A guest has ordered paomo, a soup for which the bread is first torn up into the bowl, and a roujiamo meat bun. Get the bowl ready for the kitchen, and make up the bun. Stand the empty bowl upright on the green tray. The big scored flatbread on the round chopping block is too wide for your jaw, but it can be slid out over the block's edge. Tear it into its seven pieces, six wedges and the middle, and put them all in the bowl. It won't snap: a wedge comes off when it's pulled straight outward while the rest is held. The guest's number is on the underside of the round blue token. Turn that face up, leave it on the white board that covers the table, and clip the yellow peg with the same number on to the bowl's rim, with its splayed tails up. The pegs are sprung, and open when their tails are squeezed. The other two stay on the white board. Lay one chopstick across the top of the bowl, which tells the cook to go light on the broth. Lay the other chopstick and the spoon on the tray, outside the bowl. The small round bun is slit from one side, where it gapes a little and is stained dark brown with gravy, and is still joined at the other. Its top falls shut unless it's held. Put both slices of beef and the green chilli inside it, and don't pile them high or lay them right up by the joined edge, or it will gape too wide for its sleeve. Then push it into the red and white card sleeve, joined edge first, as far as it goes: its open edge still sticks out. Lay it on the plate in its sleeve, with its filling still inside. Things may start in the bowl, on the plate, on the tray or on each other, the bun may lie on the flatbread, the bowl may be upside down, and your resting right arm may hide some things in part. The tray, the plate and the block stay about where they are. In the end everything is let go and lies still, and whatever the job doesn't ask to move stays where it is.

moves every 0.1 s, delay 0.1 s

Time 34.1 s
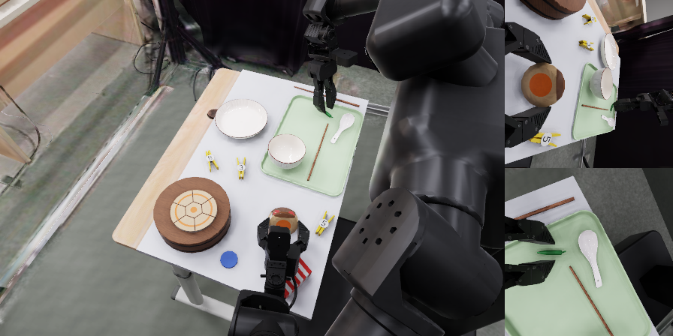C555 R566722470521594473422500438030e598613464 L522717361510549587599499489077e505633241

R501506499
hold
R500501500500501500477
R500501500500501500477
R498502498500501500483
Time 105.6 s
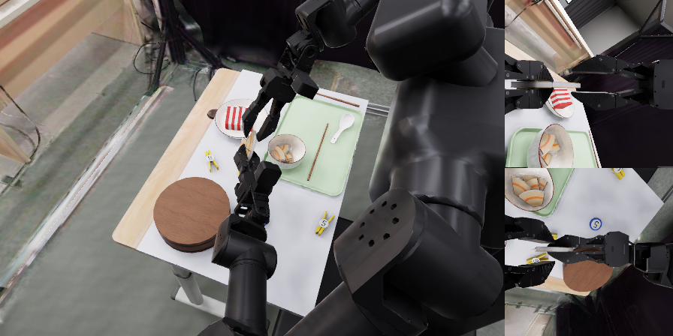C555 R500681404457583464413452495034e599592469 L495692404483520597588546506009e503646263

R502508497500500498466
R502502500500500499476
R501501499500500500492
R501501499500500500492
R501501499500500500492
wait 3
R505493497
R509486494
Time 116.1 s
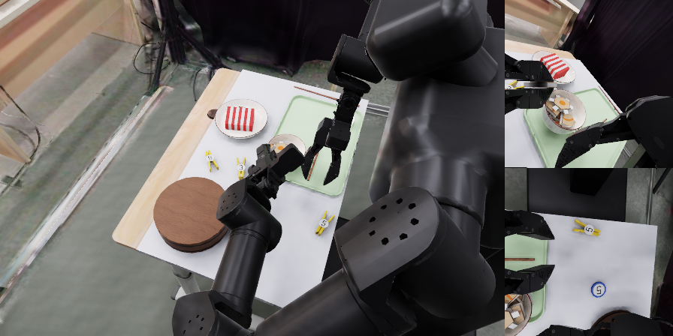C555 R547708387481592467407493535048e596603467 L514696408508549587564564458009e493638271

R526511477477511507500 L529502521487518515492e488491548
R524511478478510506500 L527503519487517514492e492490549
R523512480479509506500 L526503518488516512492
R518510483484507505500 L517502515490513510492
R517510487488505503500 L513503512492510508492
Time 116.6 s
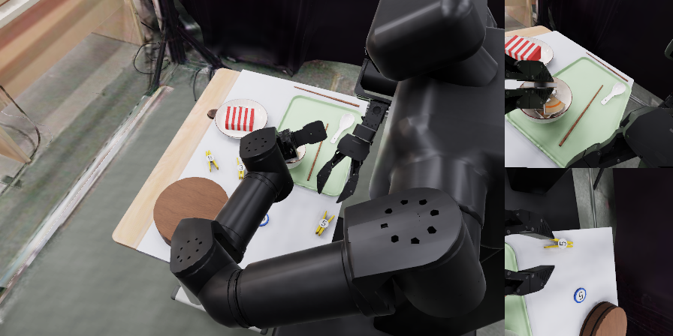C555 R555711374459568439416497554049e607603466 L528698417518571568530562427009e487633294

R509505492494502502500 L505502506496505505492
R506504498 L501500502
hold
hold
hold
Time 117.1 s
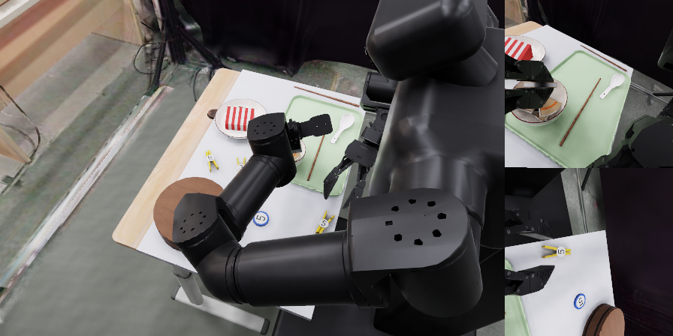C555 R558713371455562435418500557049e604609465 L531699419518575563522559423009e487630302

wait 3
R498509495 L502505501
R495518491 L502510503
R495521490 L503513504
R494519492 L503513504
R495514494 L503513504
R496510495 L503513504e509511501
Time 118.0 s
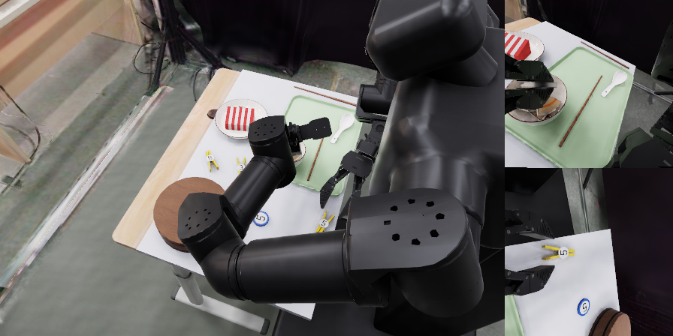C555 R556721368455562435418500557049e599616463 L531704421518576563522559422009e489632304

R497506498499500500463 L502508502500500500514e507510499
R498502499499500500463 L502502500500499499514
R498500500500501500472 L500498502501500499512
R499500500500501500489 L500499501501500499505
R499500501500500500495
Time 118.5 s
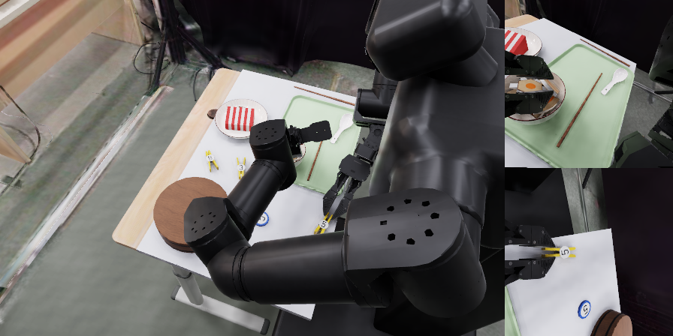C555 R555723367455561435418500557016e597618462 L532707421518576563521559422021e491635304

hold
hold
R498500501
R498500501500500500507
R498500501
R498500501
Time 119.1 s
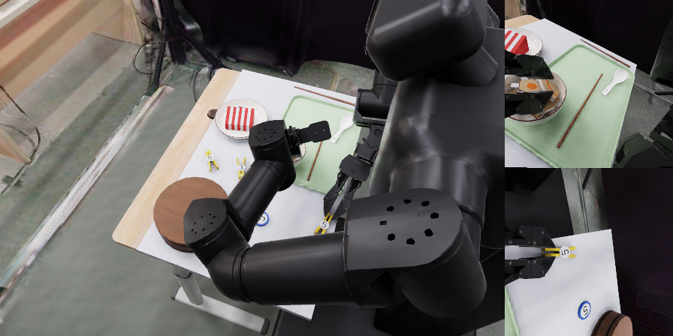C555 R556723366456561435417500556015e597618462 L532707421518575563522560423022e491635304

R498500501
R498500501
hold
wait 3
R501490506502498501500 L499489494
R503479512504496502500 L497478488
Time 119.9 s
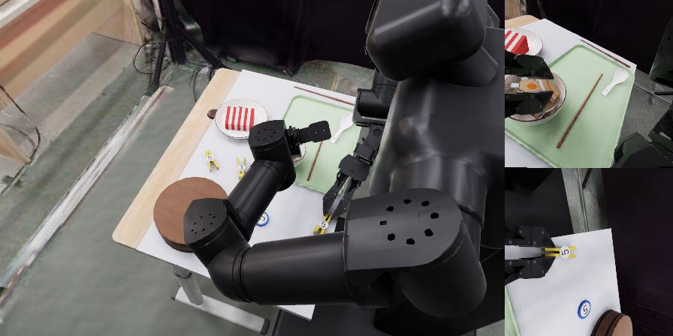C555 R555723367456562435417500556015e598617462 L532706421518575563522559423022e490634302

R497477518509491507500 L486471478500500501508
R491481521514485510500 L477470470500500501508
R485482525517482512500 L464477463500500500518
R482479526517481513500 L459483460500500500515
R482479527517481513500 L454488458500499501522e493485449
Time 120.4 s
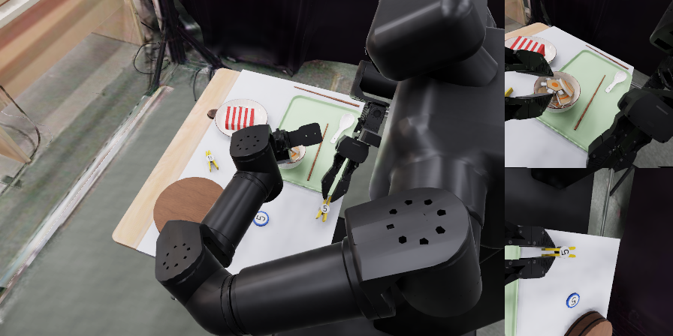C555 R554714378462570439408477531015e606603466 L521694406519575563522559423035e483627287

R482480527518481514500 L457487458500500501515e498485451
R482480527518481514500 L456488458500500501513
R483479526518481513500 L455487459500500500507
R483479526518481513500 L456488461500499500506
R484479525517481514500 L456490463
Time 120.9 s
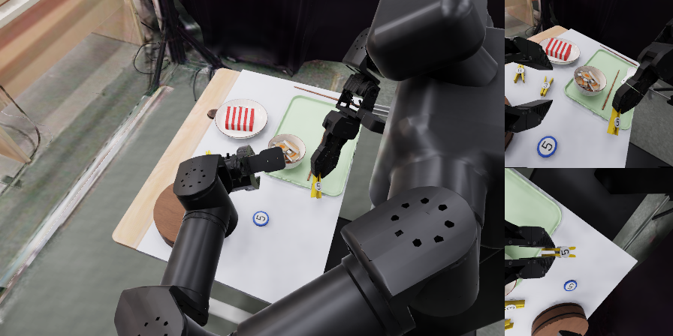C555 R546705392466581452413454485015e615591465 L499688385519575563522560423056e482618263

R484480525517480514500 L466492470
R485481526518480513500 L472494476
R484481526518480513500 L486497488
R484481526518481513500 L493500496e502503498
R484484526518481513500 Le502505500
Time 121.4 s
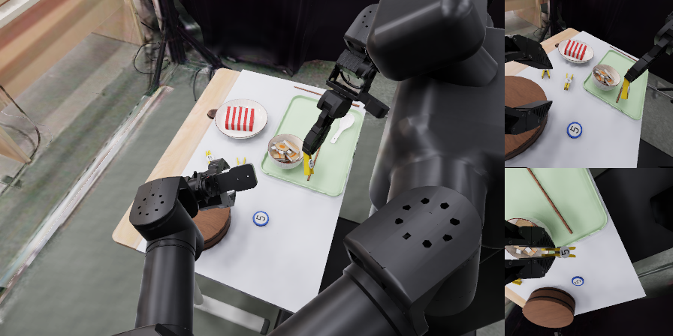C555 R540696406461586466439449440015e621585463 L486685373518575564523560423059e484613253

R485487525518480513500
R485491525518480513500
R485495525518480513500
R486497525518480512500
R487498526518480512500
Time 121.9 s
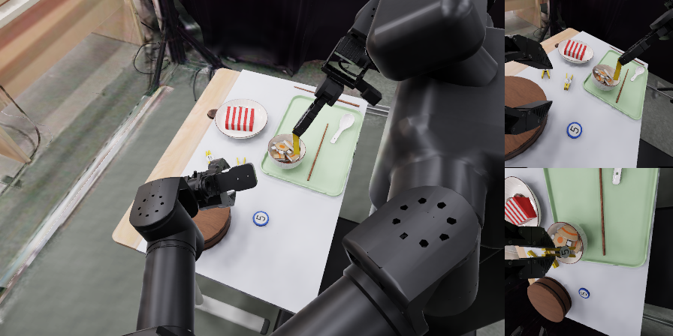C555 R532691420451585479478465409015e624582462 L486685373518575564523560423059e484614253

R487499525517481512500
R489500524516483510500
R492500518513487508500
R494500513510490506500
R498501506504494503500
